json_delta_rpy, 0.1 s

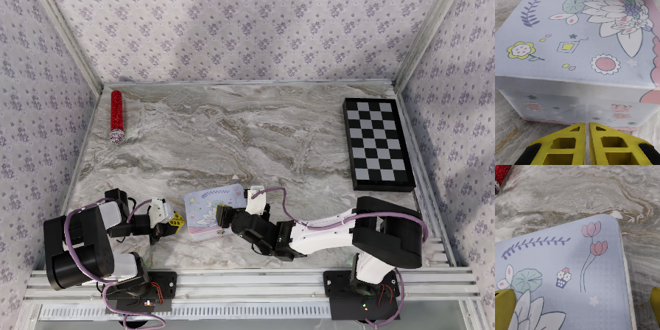R 201 33 75, 74 43 -51, 23 -88 -41, 92. L 167 202 43, 23 -87 -44, -96 -29 6, 0. Camera -175 0 952, 51 1 -86, 0 -100 -1

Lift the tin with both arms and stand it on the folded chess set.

{"left": {"position": {"x": 0.0, "y": 0.0, "z": -0.3}, "rotation": {"roll": 0.0, "pitch": 0.0, "yaw": -0.2}}}
